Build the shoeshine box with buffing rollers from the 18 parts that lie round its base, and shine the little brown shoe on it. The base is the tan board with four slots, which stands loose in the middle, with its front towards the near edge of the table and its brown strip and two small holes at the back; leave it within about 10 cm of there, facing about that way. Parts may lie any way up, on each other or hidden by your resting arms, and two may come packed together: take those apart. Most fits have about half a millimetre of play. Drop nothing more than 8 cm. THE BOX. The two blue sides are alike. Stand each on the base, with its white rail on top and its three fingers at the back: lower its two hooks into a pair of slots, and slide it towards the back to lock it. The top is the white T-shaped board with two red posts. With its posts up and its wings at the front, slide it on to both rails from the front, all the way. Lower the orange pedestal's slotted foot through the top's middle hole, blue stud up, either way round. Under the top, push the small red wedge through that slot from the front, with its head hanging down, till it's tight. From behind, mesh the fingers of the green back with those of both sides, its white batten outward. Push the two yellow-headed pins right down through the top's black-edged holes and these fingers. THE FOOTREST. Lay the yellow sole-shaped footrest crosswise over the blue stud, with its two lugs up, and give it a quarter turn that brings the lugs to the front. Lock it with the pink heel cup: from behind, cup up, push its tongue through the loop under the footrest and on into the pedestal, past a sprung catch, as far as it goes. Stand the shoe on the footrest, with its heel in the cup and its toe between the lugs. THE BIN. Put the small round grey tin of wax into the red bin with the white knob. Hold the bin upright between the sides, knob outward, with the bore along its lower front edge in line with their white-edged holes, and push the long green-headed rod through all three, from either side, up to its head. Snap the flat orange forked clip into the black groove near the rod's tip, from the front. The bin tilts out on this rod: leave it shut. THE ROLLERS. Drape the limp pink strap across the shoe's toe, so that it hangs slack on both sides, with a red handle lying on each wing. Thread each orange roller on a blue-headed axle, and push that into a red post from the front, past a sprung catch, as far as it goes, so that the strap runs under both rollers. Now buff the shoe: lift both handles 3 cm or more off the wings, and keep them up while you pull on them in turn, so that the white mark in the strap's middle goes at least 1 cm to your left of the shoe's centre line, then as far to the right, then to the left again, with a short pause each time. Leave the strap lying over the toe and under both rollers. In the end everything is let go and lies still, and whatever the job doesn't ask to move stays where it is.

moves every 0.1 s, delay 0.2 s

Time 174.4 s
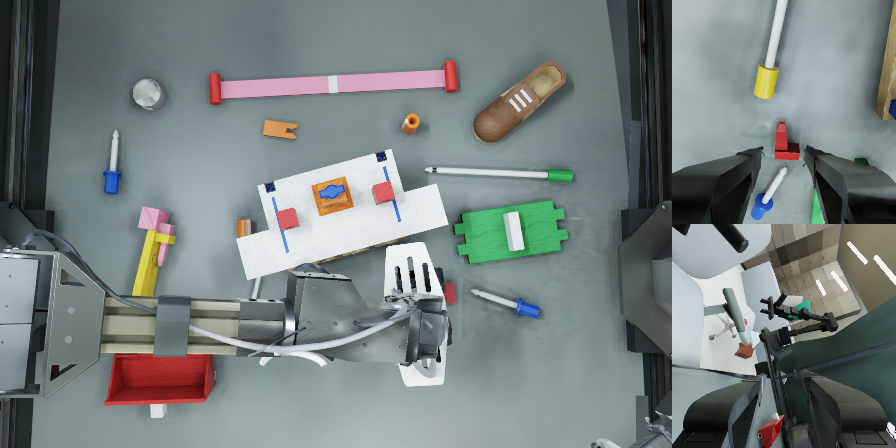C586 R544627181420503441523593473031 L531671237528596505514501401030

R501496503 L501523502
R500496503 L500517502
R501496502 L499511501
R501496502 L498508501
R501496502 L498508501
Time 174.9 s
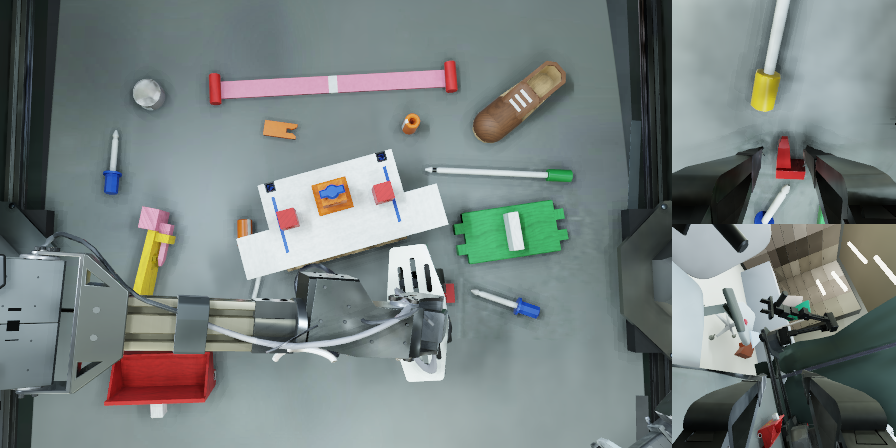C586 R544627181420503441523593473031 L532677237528596505513501401030

R501496503 L497508501500500502470
R501496502 L497508501500500502470
R501497502 L497508501500500502483
R501497502 L498508501500499502490
R501497502 L498508501500499502490
